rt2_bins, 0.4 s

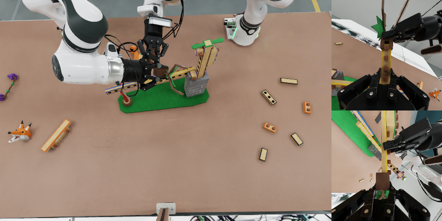R 482 18 408, -27 79 -55, -77 16 62, 36. L 398 -30 337, 90 -6 -43, 13 -91 40, 31. Camera 867 30 1046, -34 -1 -94, 2 100 -2

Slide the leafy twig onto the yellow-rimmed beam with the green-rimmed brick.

0 122 127 122 118 123 133 254 130 129 131 128 127 128 255
